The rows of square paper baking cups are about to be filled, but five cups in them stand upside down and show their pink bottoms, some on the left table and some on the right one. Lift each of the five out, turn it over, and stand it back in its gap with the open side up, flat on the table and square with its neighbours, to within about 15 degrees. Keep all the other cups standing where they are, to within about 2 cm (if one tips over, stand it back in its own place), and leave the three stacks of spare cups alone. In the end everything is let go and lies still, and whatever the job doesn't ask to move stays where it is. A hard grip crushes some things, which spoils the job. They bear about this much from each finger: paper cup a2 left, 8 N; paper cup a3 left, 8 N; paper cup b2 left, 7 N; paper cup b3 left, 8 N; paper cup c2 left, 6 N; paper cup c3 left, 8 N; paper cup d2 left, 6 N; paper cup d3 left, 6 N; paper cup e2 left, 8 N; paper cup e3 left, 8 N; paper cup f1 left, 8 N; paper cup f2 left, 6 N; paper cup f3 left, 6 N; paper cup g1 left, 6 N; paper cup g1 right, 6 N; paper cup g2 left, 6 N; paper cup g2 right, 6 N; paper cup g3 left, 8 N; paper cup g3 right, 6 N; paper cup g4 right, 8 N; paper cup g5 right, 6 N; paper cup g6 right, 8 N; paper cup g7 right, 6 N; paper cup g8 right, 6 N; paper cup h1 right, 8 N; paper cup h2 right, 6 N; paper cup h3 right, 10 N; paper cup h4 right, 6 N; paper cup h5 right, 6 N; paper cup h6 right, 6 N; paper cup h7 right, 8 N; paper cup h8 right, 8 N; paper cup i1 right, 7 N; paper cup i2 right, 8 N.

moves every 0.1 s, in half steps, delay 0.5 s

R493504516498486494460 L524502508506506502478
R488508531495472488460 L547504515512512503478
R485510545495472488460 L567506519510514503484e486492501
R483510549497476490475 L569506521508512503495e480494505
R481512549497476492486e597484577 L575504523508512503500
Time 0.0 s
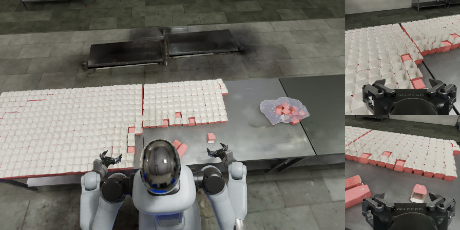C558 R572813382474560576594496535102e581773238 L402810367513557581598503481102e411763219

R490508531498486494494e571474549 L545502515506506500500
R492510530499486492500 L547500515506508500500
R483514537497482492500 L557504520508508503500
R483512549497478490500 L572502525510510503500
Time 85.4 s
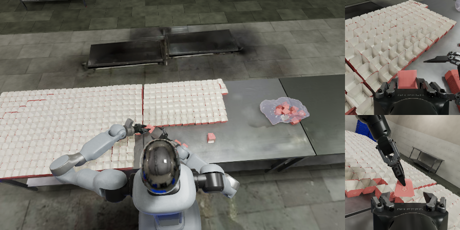C558 R463821413433525570559463571078e587802306 L456819418553568551575490435042e357748315

L509496493
L509496493
L509498493
L509498493
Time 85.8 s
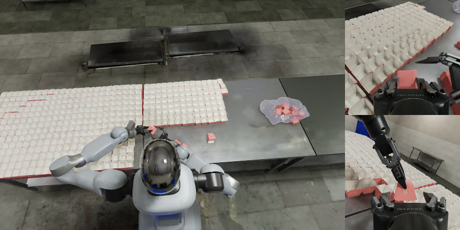C558 R463821413433525570559463571078e587802306 L460819414553568550575490434042e356748314

L506500494e499490508
Le499490508
hold
L498498504
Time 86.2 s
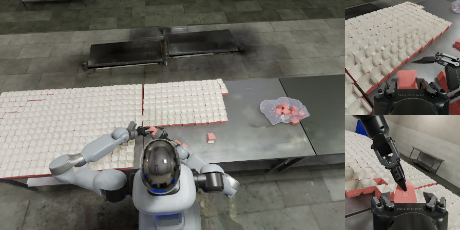C558 R463821413433525570559463571078e587802306 L461818413553568551575491434042e356746315

L498498502
hold
hold
hold
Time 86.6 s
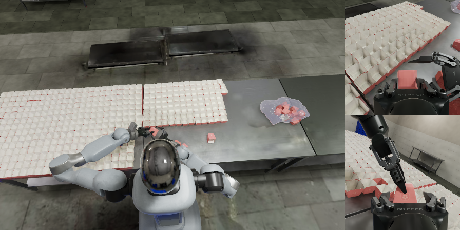C558 R463821413433525570559463571078e587802306 L462818412553568550575490434042e356745316

hold
R498502498500500500491
R496502498500500500491
R496504498500500500467
R496504496500500500472
R498502498500500500481 Le499488508
R498500498500500500495 Le499488508
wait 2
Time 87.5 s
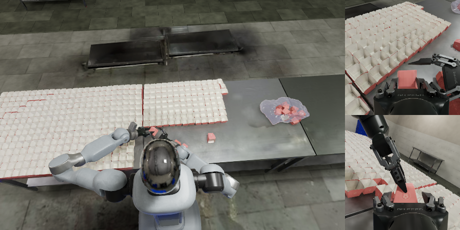C558 R462821413433525569559463571063e586802306 L462818412553568551575490434042e356745316

L500500500498500500508
L500500500498500500508
L490482499500500500506
L484470495
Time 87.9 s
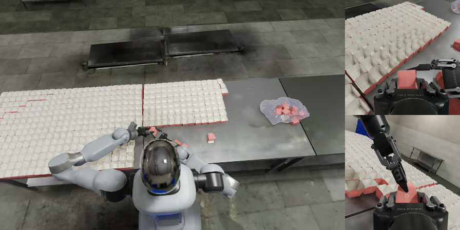C558 R462821413433525569559463571046e586802306 L462818412553568551575490434042e356744316

L488472497
L503478490500500500467
L507482484500500500467
L507482484500500500476e496478500
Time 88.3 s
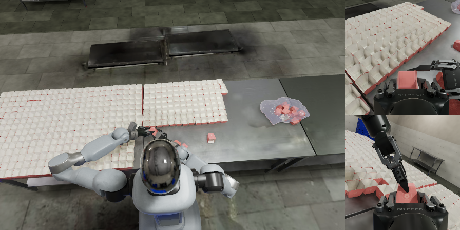C558 R462821412433525569559463571046e586802306 L462817412553568550575490434048e356743316

L507486486500500500493e496478502
L505488488
L505490490
L505490492
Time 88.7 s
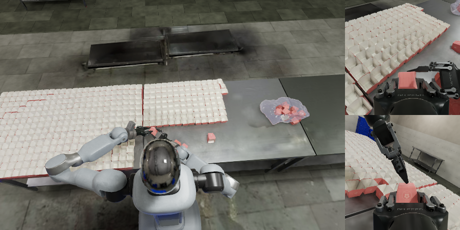C558 R462821412433525569559463571046e586802306 L460812410553568551575490435023e354740314

L503492492
L503490492
L502492494
R500500500530488468500 L502496498
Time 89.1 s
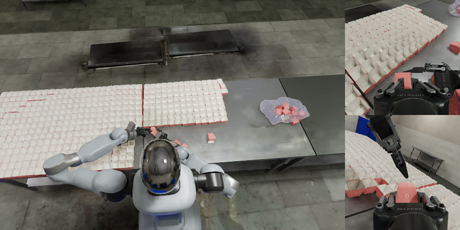C558 R462821412433525569559463571046e586802306 L462810408553568551575490435017e354738313

R500500500562478438500 Le500484506
R500498502573474429500 Le499482508
R498500498571474427500
R498502498571472427500
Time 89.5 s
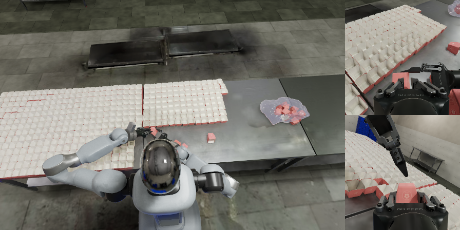C558 R462821412433525569559463571046e588801309 L462808406553568551575490435017e354737313

R498500500571472427500e522464560
R502504502571474427500e515470551
R502502500569476429500
R502504502569474427500
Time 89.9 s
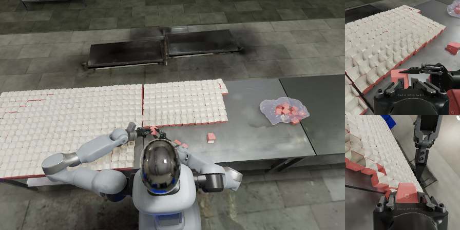C558 R462821412434524571524417551046e593796317 L463808406553568551575490434017e353735314

R500500502571474427500
R502500502571474427500e503472540 Le500486506
R502504500571474427500e502476534 Le500484506
R504504504571476429500
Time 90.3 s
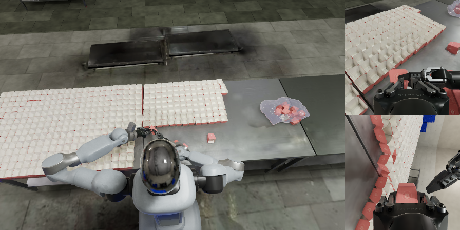C558 R462821412432523570462408493046e598788331 L462808406553568551575490434017e353735314

R504504504571476427500
R506504506573476425500
R504502506573476427500
R504504506541486459500e497482522
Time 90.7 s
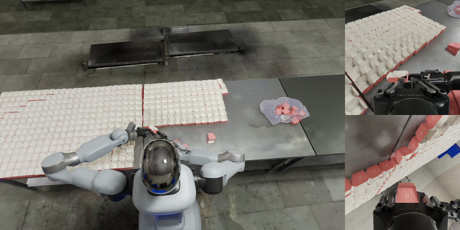C558 R462821412431522569430457443046e599781342 L462808406553568551575490435017e353734314

R504502504509498489500
R506502506
R504500504
R504498504
